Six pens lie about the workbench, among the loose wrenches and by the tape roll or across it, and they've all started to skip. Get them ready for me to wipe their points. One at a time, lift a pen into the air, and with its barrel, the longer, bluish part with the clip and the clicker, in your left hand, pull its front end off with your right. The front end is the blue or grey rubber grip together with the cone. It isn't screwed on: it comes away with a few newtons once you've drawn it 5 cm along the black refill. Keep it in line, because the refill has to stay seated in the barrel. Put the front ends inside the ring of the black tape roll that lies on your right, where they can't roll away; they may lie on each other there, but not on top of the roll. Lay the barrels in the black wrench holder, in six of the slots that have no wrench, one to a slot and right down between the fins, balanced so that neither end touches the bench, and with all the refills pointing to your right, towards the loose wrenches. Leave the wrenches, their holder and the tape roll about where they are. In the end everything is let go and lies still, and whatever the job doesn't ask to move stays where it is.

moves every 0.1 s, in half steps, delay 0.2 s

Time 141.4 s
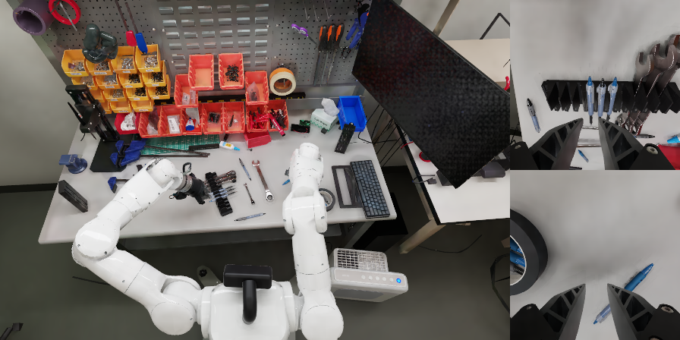C558 R551792418509598518408501539022e534686332 L453782399545587520460500592015e390694315

R471504512500520500500
R473502516502530498500e505520514
R473502514502520500500e511514511
R471504510502522504500
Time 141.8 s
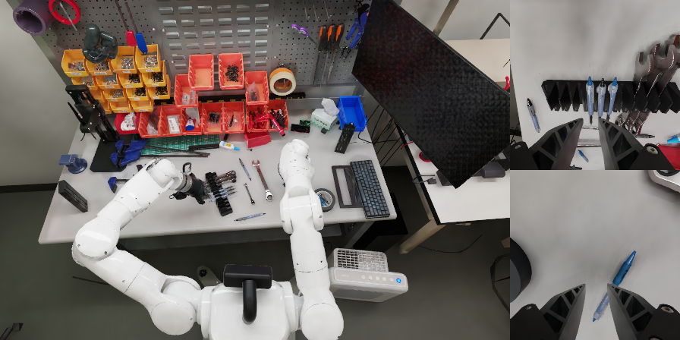C558 R546792422515597517418503557022e532689334 L453782399545587520460500592015e390694315

R483502511504528500500
R479504509502522500500
R478504507502520500500
R481502509504526500500
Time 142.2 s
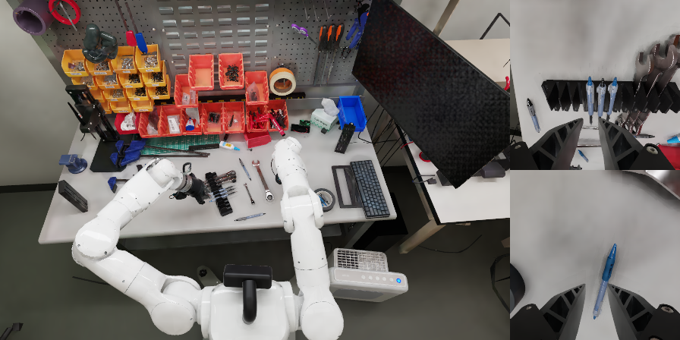C558 R543792424517597516429501570022e533693336 L453782399545587520460500592015e390694315

R480502505504520500500e505516510
R482504505502510500500e509514509
R482502507500508502500
R488502507
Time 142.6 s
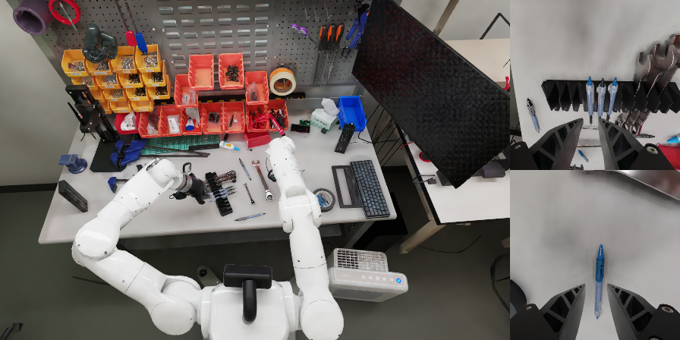C558 R541793425521596516440500580023e532696338 L453782399545587520460500592015e390694315

R490502503
R492502498
R492500500
R492500500
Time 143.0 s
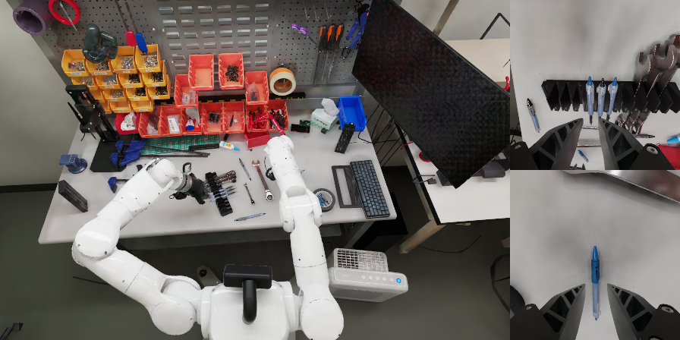C558 R540793426521597516442500581023e533697339 L453782399545587520460500592015e390694315

R494500500
R496500500
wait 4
R500514498
R502526496
R504544494
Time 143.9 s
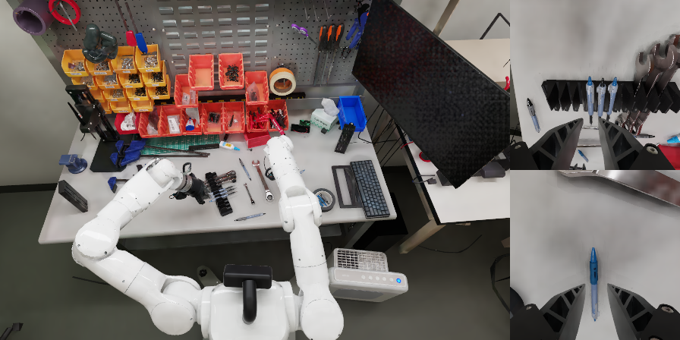C558 R539793426520597516441499581023e532698339 L453782399545587520460500592015e390694315

R506552496
R506544496
R506530496
R504512500500500498477e512506505
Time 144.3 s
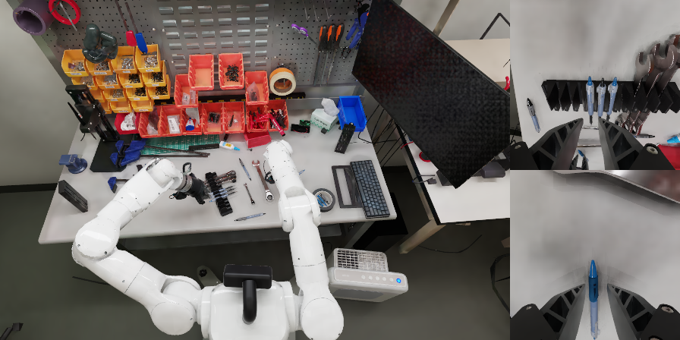C558 R539802426520597516441499581023e532700340 L453782399545587520460500592015e390694315

R504504500500500498477e512502503
R500504498500500502489
R502502498500500500489
R502502498500500500489
